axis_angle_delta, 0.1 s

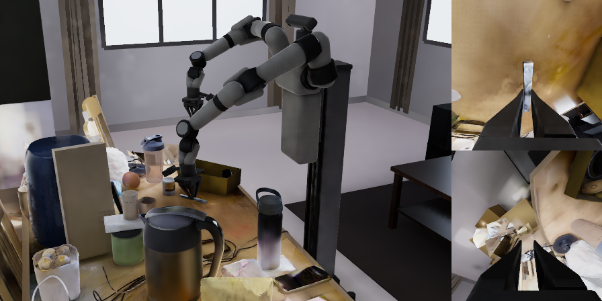R 306 -384 212, 0 1 -100, 66 75 1, 21. L 449 67 48, -13 1 -99, -77 -63 9, 13. Camera 913 1703 845, -32 -88 -34, -94 34 0

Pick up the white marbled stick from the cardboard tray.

right position: 0.0 0.0 0.0; rotation: 0.06 1.00 -0.06 0.1; gripper: 2.1
left position: -0.2 -0.1 -1.5; rotation: -0.29 0.24 -0.93 1.0; gripper: 0.0
